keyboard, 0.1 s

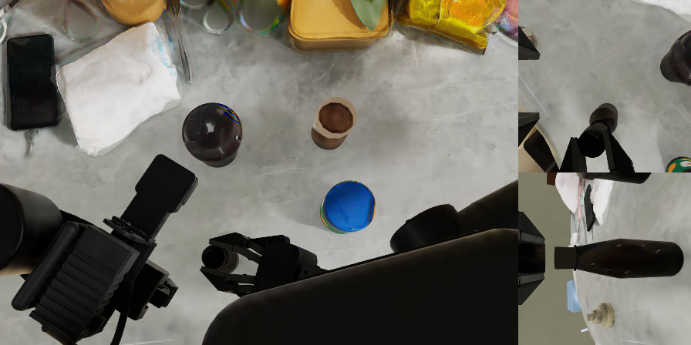R -51 712 14, -83 50 24, -28 0 -96, 29. L -142 682 -6, 0 100 1, 86 0 -52, 52. Camera 899, 0 98 17, 100 0 0

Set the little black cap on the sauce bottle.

R> f2 x29 L> x1
